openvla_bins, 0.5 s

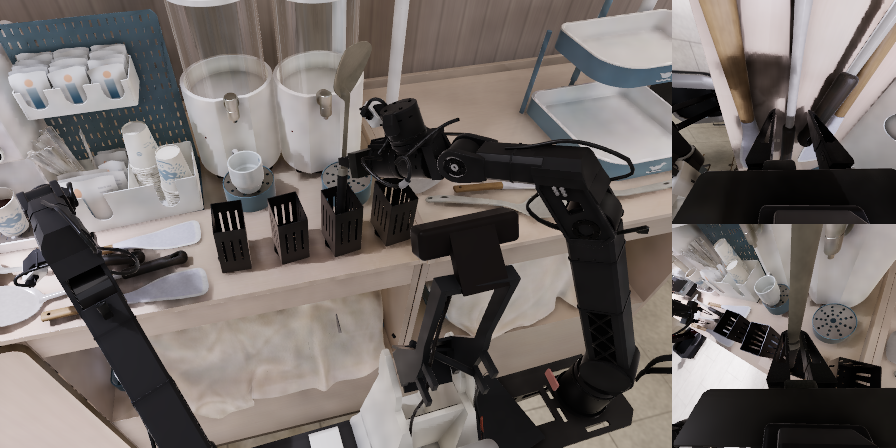R 21 -120 853, -65 -12 75, 74 -29 61, 16. L -466 104 903, -6 55 84, -37 -79 49, 39. Camera 769, 0 -67 -74

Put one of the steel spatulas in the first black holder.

130 142 160 101 120 129 0 128 132 134 128 128 128 94
